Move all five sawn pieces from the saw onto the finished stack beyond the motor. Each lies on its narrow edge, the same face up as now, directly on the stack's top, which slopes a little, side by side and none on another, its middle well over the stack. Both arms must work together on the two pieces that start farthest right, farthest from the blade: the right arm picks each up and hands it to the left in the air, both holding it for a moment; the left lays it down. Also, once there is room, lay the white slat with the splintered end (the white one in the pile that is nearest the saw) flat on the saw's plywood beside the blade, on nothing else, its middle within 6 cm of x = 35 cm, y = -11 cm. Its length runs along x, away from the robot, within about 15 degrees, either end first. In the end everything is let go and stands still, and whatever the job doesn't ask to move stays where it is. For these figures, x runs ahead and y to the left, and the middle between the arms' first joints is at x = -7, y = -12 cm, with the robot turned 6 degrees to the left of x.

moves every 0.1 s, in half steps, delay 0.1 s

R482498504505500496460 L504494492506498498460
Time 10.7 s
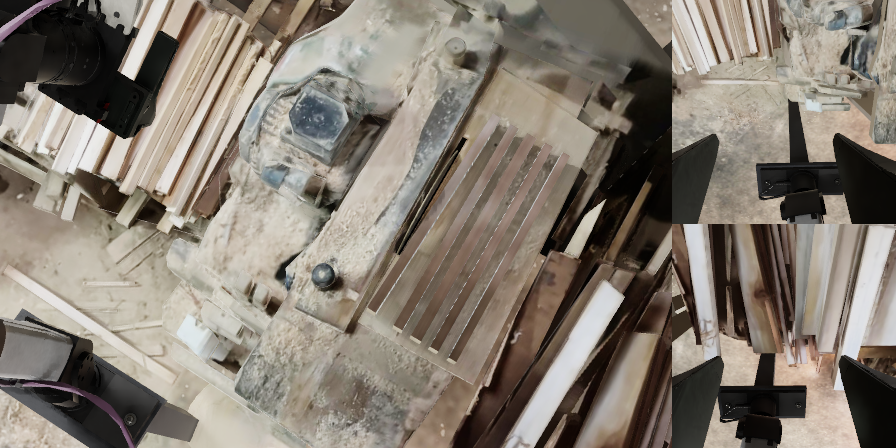C573 R600692249525588541586499448087 L447689339524588540585500447087

R464496506508500494460 L509486483512496496460
R446506519511502494460 L520492484511492494465
R440514530511504494480 L528500488511490494488
R440528534506506498488 L533516494506486495493
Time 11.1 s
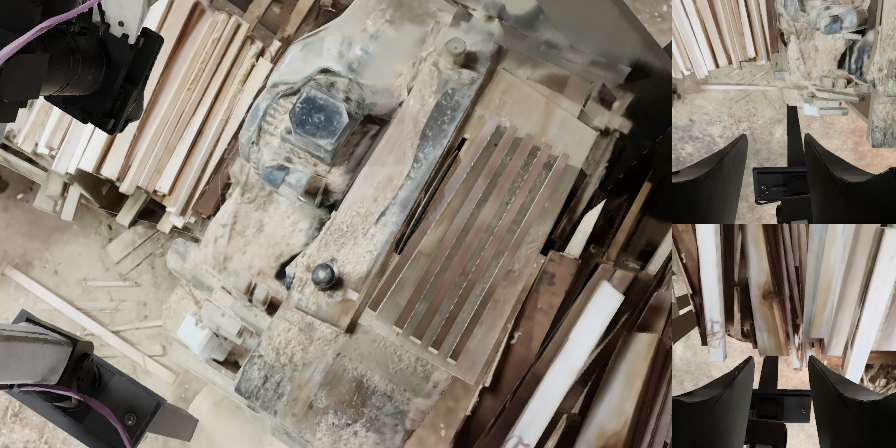C573 R594693252525586544587499451034 L449689338526586543585501447039

R442538536503508500500 L536526497503484498500
R443540538503510500500 L536524497503482498500
R443536538506512501500 L536522497505482496500
R450538537503512500500 L536528500502482499500
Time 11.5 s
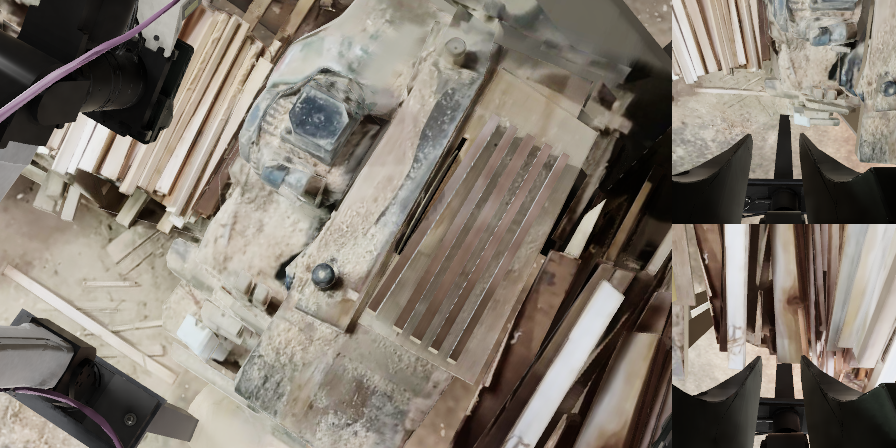C573 R584701259524587544588500453028 L456694337525586545587501451035

R456544538500512500500 L534534504498482501500
R463546537497512500500 L533536510497482502500
R457548539497512500500 L536538510498482501500
R451550544499510498500 L538538506500482500500
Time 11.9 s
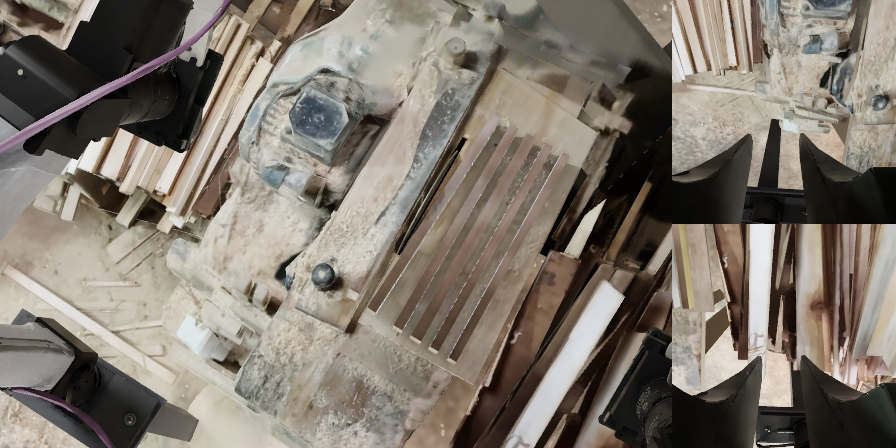C573 R575708265523587543588500452028 L463699337522586546590500456035

R459538535502510499500 L530526502503486500500
R458536534502510499500 L528524503503484500500
R455538536502510499500 L532526505503484500500
R453538537502508499500 L531528504503486500500
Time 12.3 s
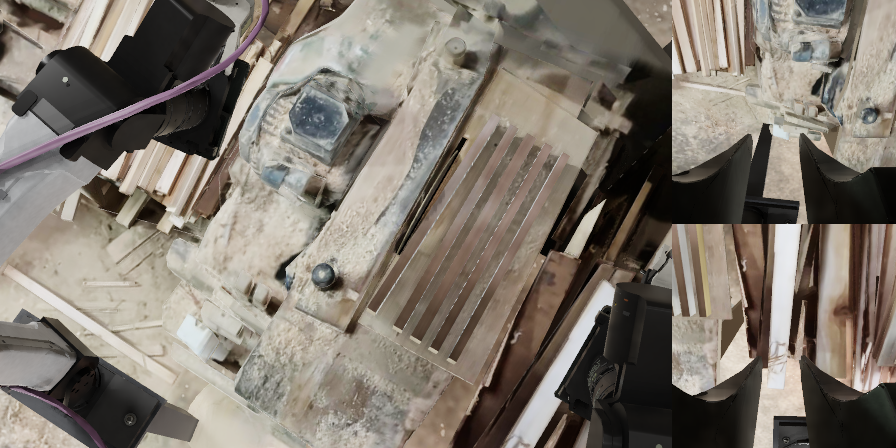C573 R567715271524587543587500451028 L468704337520586547592500461035

R450544537502508499500 L531528504503486500500
R450544540503510498500 L530524502503486500500
R445546541503508498500 L531524504503486500500
R447554539500510497500 L528526503503486500500
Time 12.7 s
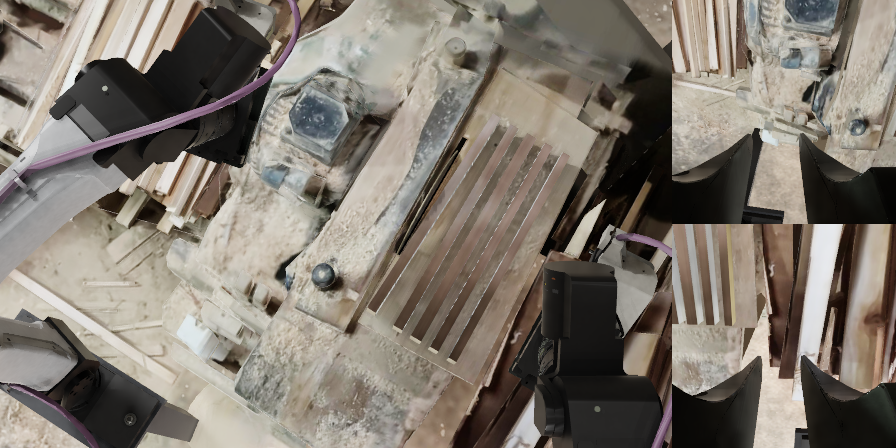C573 R558722278523587543587501452028 L474708337518585549594500465035

R450560537500510497500 L527524505503486500500
R455562536503510498500 L527522505504486502500
R464564529503508498500 L527522505506486501500
R473560521502508496500 L522520505506488501500
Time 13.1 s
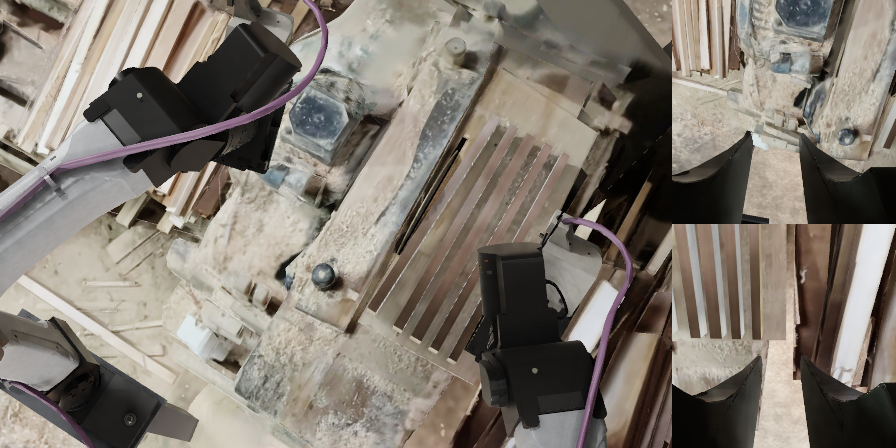C573 R549732284524587543587501451028 L479711336516585550595500470035

R480554513500506497500 L517518505503490500500
R485540510500506497500 L512512506503492500500
R491534507 L511512504503492500500
R495530507 L511512504503494500500
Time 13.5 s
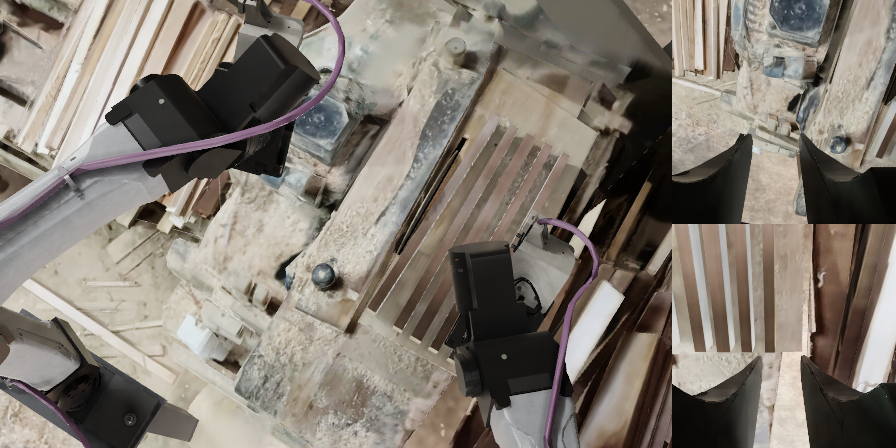C573 R546739287524587543586501450028 L482714336514584552596500473035

R495530504 L511512504504494502500
R496528501 L511510504502496503500
R494524502 L508510504
R497518502 L507506505
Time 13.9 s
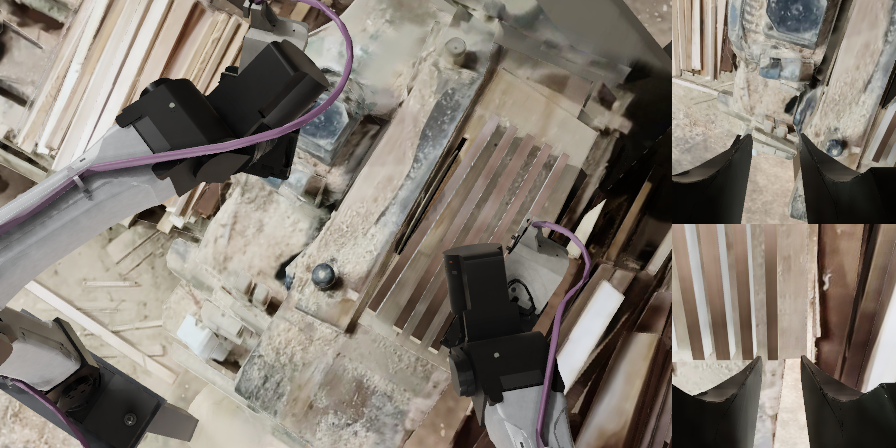C573 R546743287525587543586501449028 L483715336514584552597500475035

R497518502 L507504505503496500500
R497520502 L509506505
R498522501 L509506505
R498518501 L508506504
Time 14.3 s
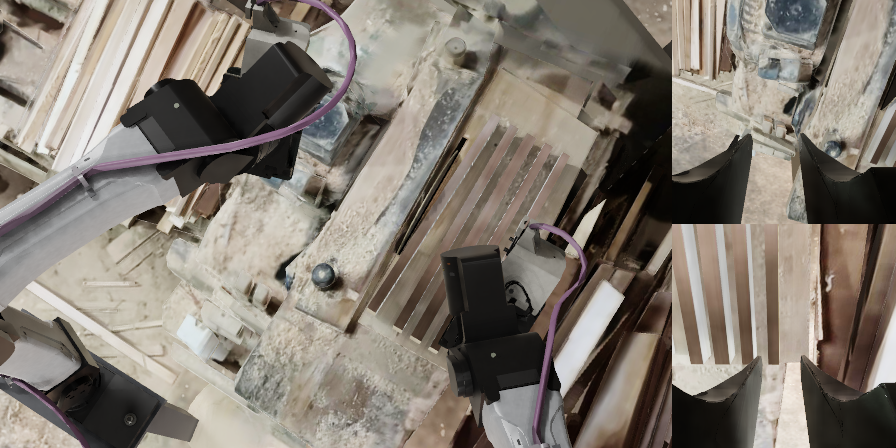C573 R545745287525587543586501449028 L484715336513584552597500475035

R498512501 L505504503
R498508501 L504504505
R498506501 L504504505
R498506501 L504504505
R497506502 L504504505
R497506502 L504504505
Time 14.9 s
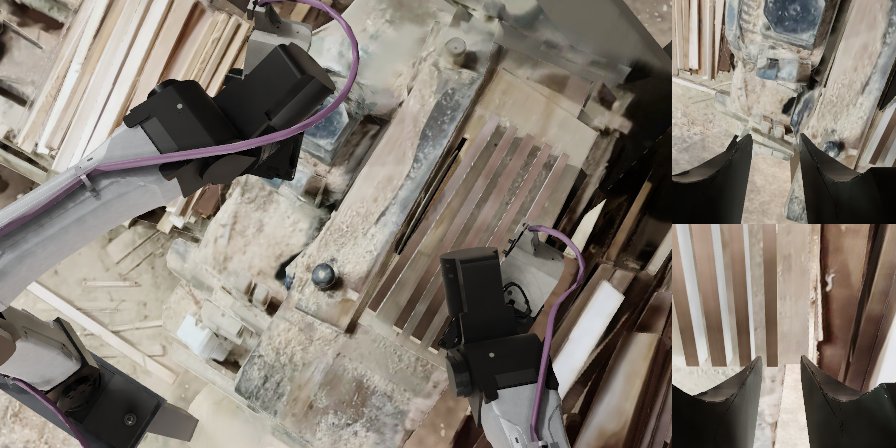C573 R545747287525587542586501449028 L484715336513584553597500476035

R497504502 L502504503
R497504502 L502502503
R498504504 L502502503
R498504504
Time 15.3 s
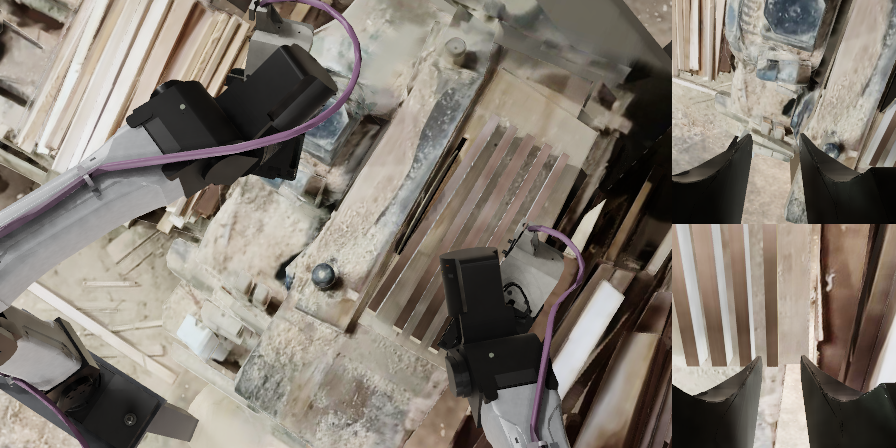C573 R545747287525587542586501449028 L484716336513584553597500476035

R498504504
R498504504
R497504502
R498504501
hold
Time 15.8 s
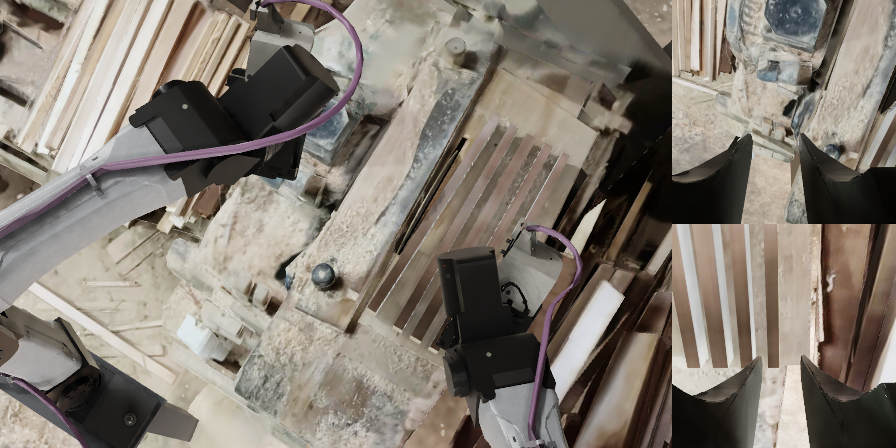C573 R545747287525587543586500449028 L484716337512584553597501476035

hold
hold
R501514504500500503494
R499522508499498506494
R499528506499496508500
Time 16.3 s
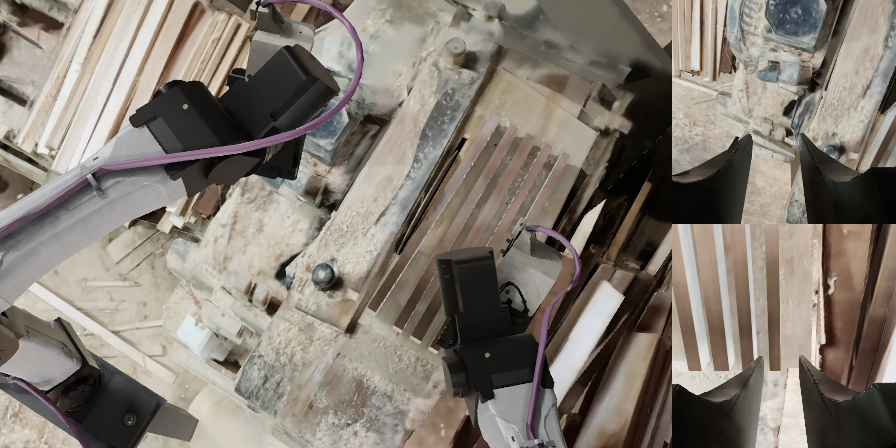C573 R545748288526586544586501448024 L484716337512584553597501476035

R500526503497496510500
R501520502496496508500
R502516503496496508500
R502518503498496507500
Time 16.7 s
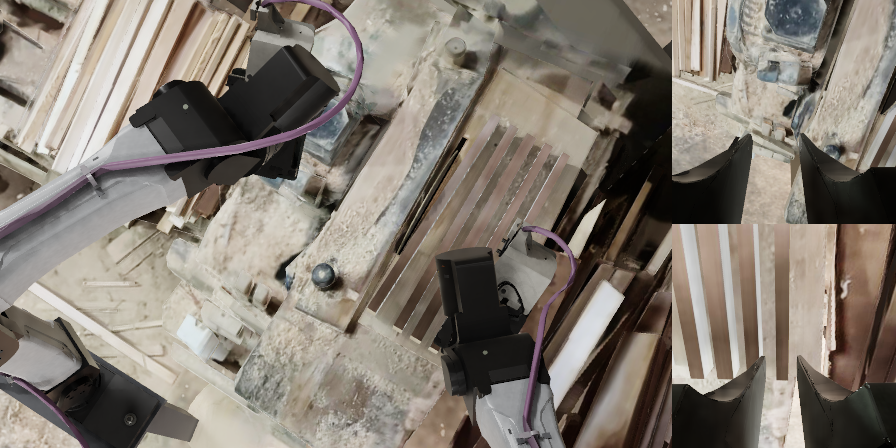C573 R544751289522587544586504449023 L484716337512584553597501476035

R502516503498496507500
R501512502497498502500
R500506500498500501500
hold
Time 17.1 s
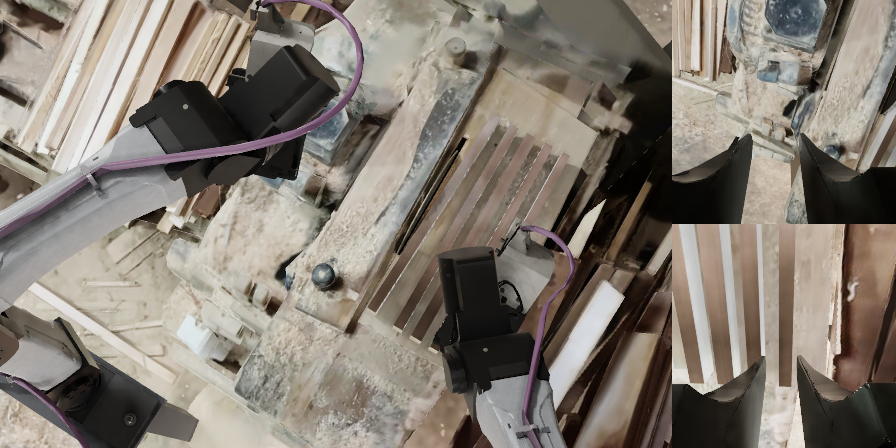C573 R543754290521587544586505450023 L484716337512584553597501476035

hold
hold
R504500502
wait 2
R502506499497500500500
R500512497
R499514498
R500516497494500499500
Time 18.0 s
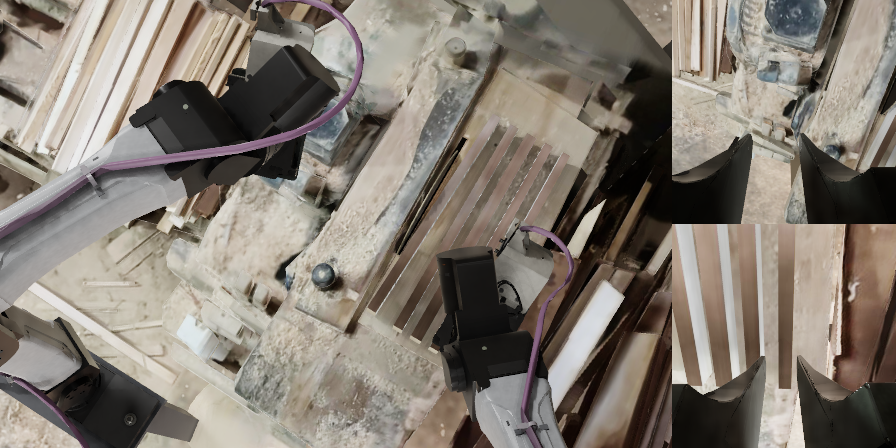C573 R543755290521588543586505450023 L484716337512584553597501476035

R502518496493500498500
R502516496494500499500
R503512498494500499500
R503512498
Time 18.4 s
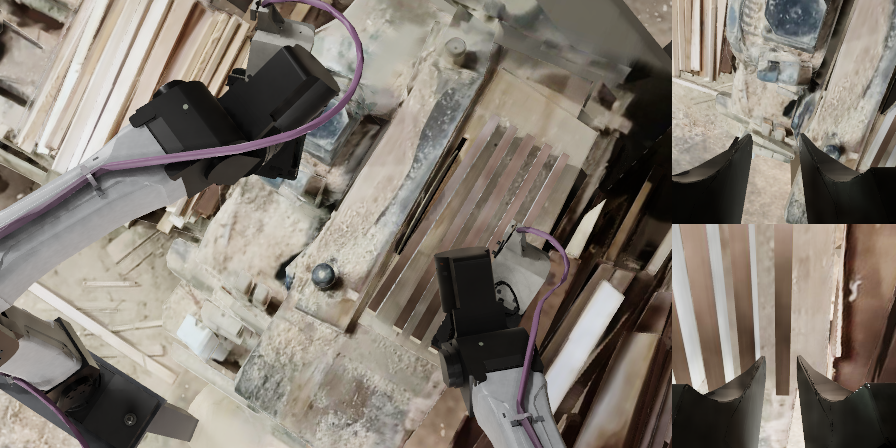C573 R544757289521589541586503449023 L484716337512584553597501476035

R502514496494500499500
R502514496
R502516496494500499500
R502514496494500499500
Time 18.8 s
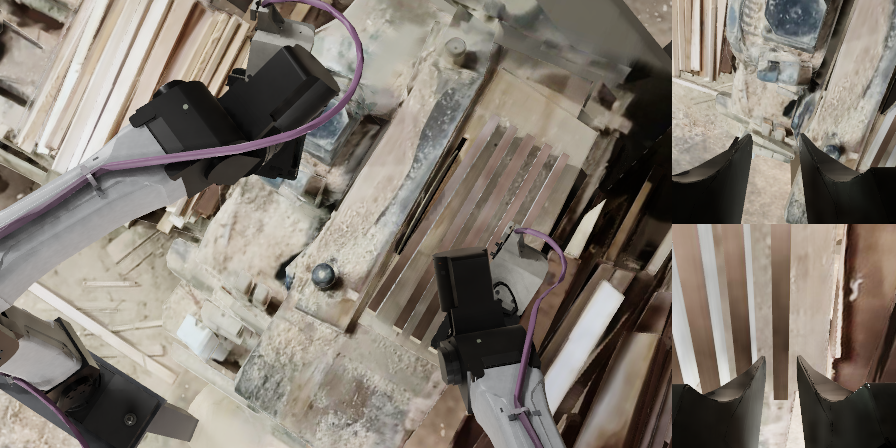C573 R544759288522590539586501449023 L484716337512584553597501476035

R500510497
R502504499
hold
hold
